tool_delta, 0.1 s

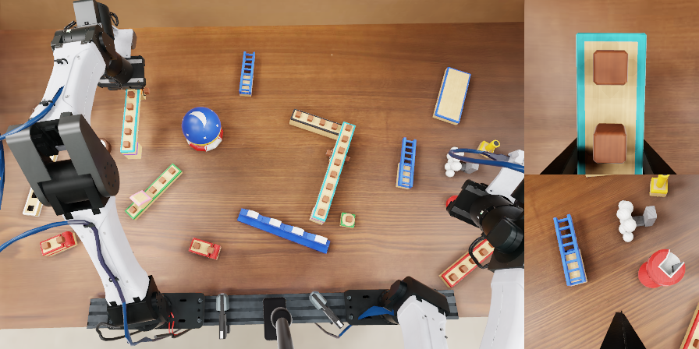R 390 587 148, 26 82 51, 89 -1 -45, 0. L -310 698 464, -2 94 34, 100 0 4, 31. Camera 780, 0 95 30, 100 0 0

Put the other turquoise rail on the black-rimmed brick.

R500500500500500500500 L507519484499500502469
